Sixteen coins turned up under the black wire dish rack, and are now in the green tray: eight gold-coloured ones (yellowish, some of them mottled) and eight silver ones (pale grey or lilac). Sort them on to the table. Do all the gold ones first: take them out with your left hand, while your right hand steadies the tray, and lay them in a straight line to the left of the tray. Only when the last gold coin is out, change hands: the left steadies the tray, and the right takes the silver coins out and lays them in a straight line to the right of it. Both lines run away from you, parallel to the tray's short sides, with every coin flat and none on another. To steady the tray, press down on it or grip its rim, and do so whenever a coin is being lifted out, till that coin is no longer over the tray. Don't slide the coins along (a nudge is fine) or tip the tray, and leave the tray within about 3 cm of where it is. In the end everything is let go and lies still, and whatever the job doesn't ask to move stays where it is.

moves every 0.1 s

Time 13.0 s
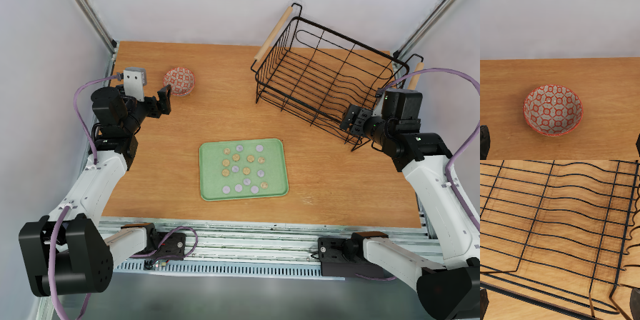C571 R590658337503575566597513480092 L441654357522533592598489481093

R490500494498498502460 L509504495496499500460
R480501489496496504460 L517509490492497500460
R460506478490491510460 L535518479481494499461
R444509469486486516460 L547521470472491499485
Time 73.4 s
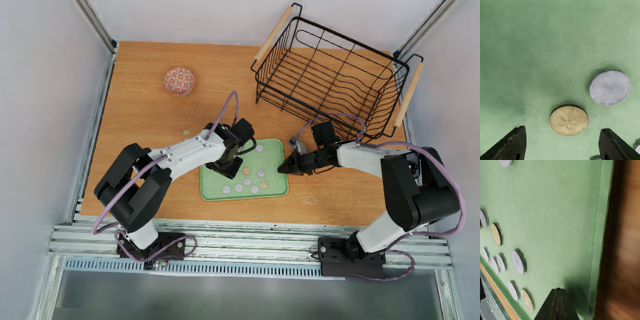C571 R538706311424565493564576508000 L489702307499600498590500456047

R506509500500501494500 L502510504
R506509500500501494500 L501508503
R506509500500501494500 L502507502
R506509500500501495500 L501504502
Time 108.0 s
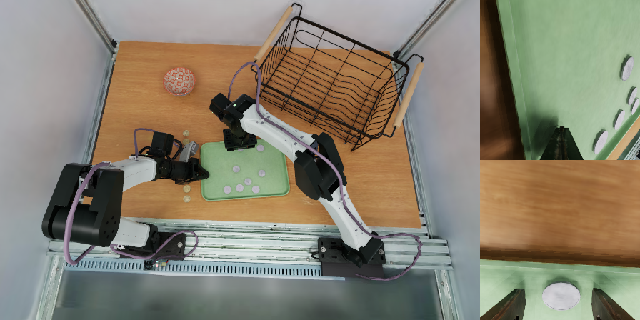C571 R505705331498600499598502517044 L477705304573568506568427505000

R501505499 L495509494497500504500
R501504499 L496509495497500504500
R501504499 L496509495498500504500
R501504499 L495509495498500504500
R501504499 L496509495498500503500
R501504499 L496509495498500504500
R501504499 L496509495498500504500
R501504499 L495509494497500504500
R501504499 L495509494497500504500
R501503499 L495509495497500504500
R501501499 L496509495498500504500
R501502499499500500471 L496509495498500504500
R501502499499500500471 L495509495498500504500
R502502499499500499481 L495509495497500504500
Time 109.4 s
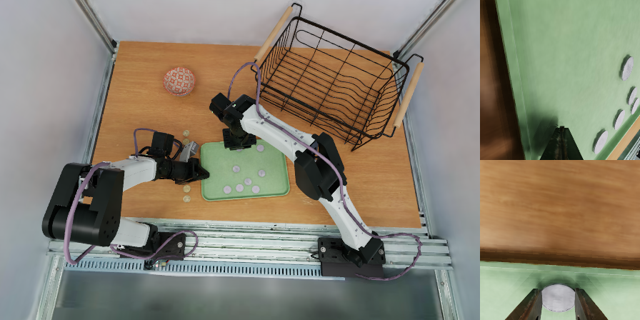C571 R505705331497600499598503517023 L477705304573568506568427505000

R503501498499500499493 L495509495497500504500
R503502497499500499493 L496509495498500504500
R503501498499500499493 L496509495498500504500
R502488497 L495509495497500504500
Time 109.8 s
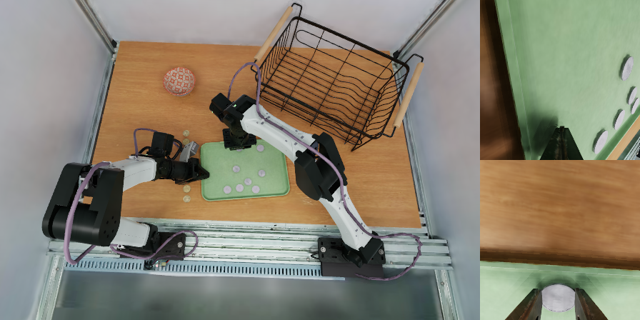C571 R505705331497600499598503517023 L477705304573568506568427504000

R502474498 L495509495497500504500
R504466499 L495509495497500504500
R505459502 L496509495497500504500
R503468503 L496509495497500504500
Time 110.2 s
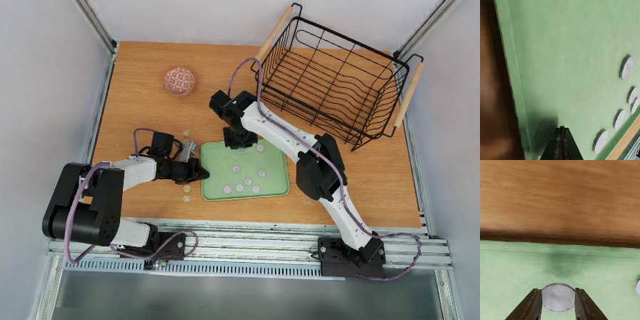C571 R506701330499600497598501517023 L477705304573568506568427504000

R502475502 L495509495497500504500
R499477504502500502490 L495509495497500504500
R497477507503500503490 L495509495497500504500
R496477508504500504490 L495509495497500504500
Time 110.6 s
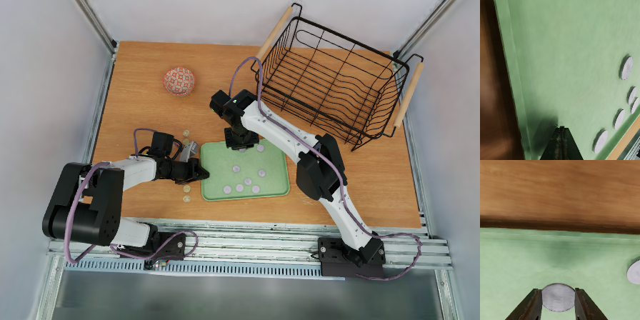C571 R507699329501600495598500517023 L477705304573568506568426504000

R495480508504500504490 L495509495497500504500
R497483507503500503490 L495509495497500504500
R498485506503500503490 L495509495497500504500
R499488504502500502490 L495509495497500504500
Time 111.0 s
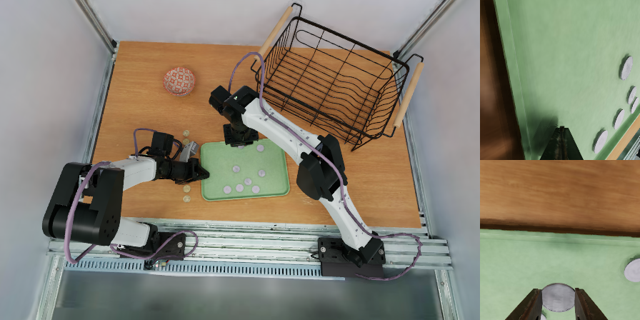C571 R506696331499600497599502517023 L477705304574568506567426504000

R500494501 L495509495497499504500
R500495500 L495509495497499504500
R499496500 L495509495497499504500
R498496500 L495509495497500504500
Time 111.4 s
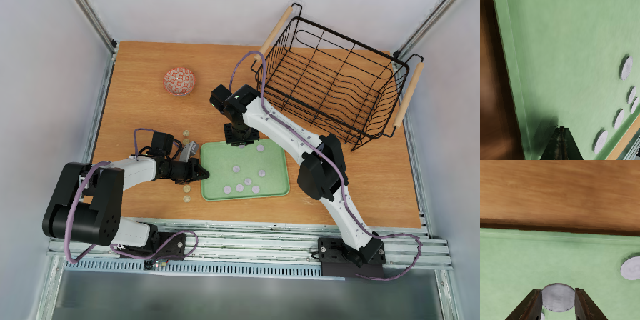C571 R507695331498600498598502517023 L477705304574567506567426504000

R498497500 L495509495497500504500
L495509495497499504500
L495509495497499504500
L495509495497499505500
R513501501500487500490 L495509495497499505500
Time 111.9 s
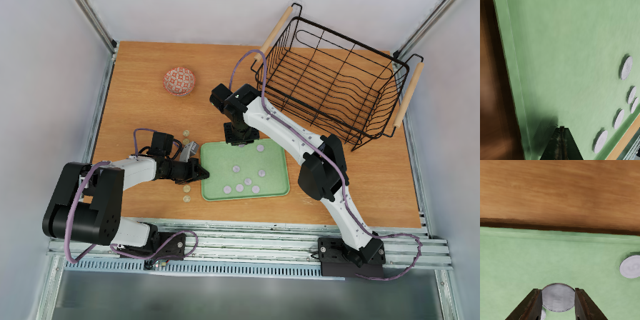C571 R506694331498600498598502518023 L477705304574567506567426504000

R527500502500475500490 L495509495497499505500
R550500502500465500490 L495509495497499504500
R563499507501460501490 L495509495497499504500
R568500511501457502490 L495509495497499505500
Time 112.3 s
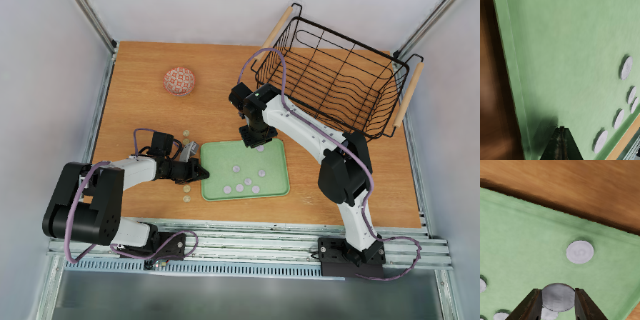C571 R522692330499600496590503544023 L477705304574567506567426504000

R566503512502454502490 L495509495497499505500
R564507510501452501490 L495509495497499505500
R565511506500451500490 L495509496497499505500
R556521505500460501490 L495509495497499505500
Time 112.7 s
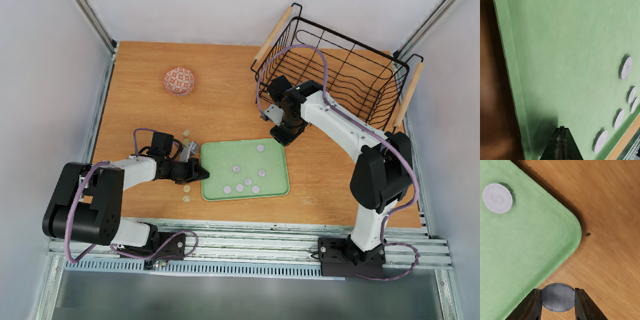C571 R543690334499600496566504575023 L477705304574567506567426504000

R547530504500470501490 L495509496497499505500
R526537502500480501490 L495509496497499505500
R510539501499487501490 L495509496497499505500
R499534500500492501490 L495509496497499505500
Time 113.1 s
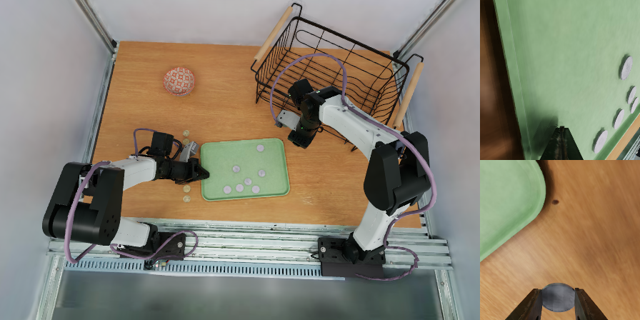C571 R553696335499600497551503586023 L477705304574567506567426504000

R497531499499495501490 L494509496497499504500
R498530495497497500490 L494509496497499505500
R499529494496498500490 L495509496497499505500
R500527493495499499490 L495509495497499505500
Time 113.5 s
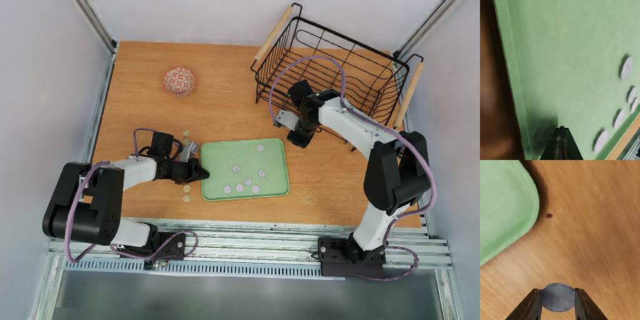C571 R552697337497600501549501587023 L477705304574567506567426504000

R501527491494499499490 L495509495497499505500
R501526489494500499490 L495509496497499505500
R501526489493500499490 L495509496497499505500
R501526489493500498490 L495509496497499504500
